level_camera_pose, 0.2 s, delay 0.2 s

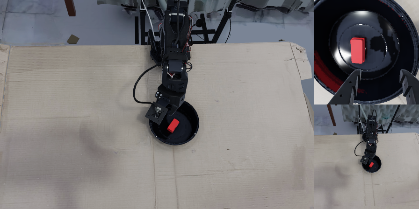R 81 721 318, 0 95 -30, -81 18 56, 32. Camera 792, 7 91 42, 100 -8 0
R520680329500595470419518556032

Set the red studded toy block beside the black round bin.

R524682327502596474418517555033
